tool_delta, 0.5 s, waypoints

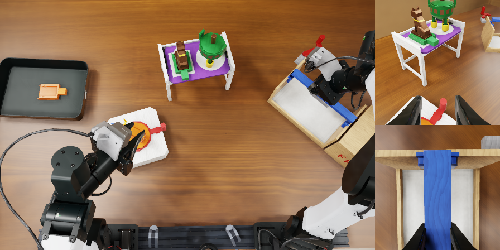R 342 787 358, -29 92 28, 70 0 71, 20. L -121 703 209, 57 30 77, 80 1 -60, 31. Camera 903, 0 95 30, 100 0 0

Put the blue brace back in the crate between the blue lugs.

R495499514500499500488 L500500500500500500499
